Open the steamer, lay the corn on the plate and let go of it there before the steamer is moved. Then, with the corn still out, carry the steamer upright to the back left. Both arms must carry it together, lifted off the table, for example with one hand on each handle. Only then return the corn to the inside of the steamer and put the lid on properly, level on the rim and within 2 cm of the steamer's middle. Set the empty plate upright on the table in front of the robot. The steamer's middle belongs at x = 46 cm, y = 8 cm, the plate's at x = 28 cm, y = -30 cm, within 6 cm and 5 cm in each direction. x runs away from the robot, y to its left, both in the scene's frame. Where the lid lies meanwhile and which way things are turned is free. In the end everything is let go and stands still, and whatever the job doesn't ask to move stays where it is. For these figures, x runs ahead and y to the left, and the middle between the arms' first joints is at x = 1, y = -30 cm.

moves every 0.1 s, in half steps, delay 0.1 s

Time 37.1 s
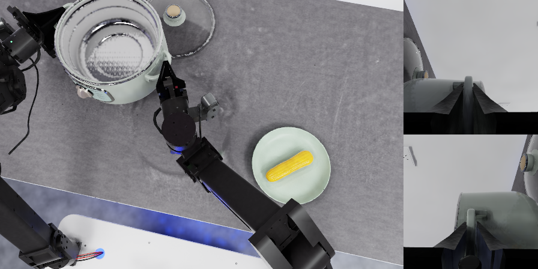C575 R476654334479499598500600501009 L417654367568500573499400500009

R433536500493500495492 L432536496
R434540499493500495492 L434542496
R441552500495500495492 L440552496496500499492
R451556500495500495492 L450554496
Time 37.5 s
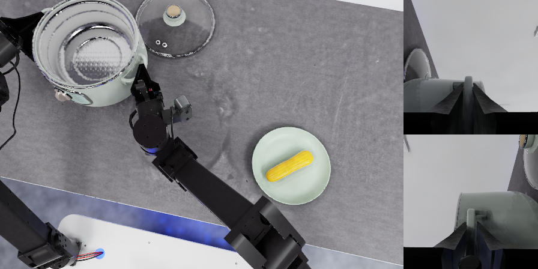C575 R461659333478499597500600501009 L401659366568500574499400500009

R467546501495500495492 L469546496
R482544500495500495492 L484542499
R488542501495500495492 L492540500
R492544500495500495492 L494544499
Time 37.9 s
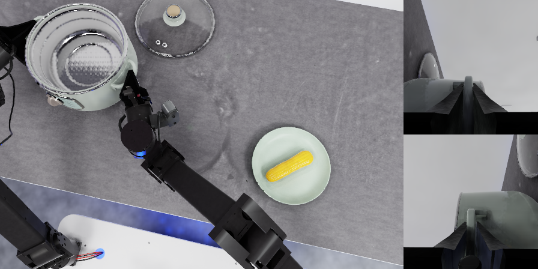C575 R456664333477499597500600501009 L397664366567499574499400500009

R494542501495500495492 L494540499
R494536499495500495492 L494534499
R496526501495500495492 L496524499
R498526500495500495492 L498522498
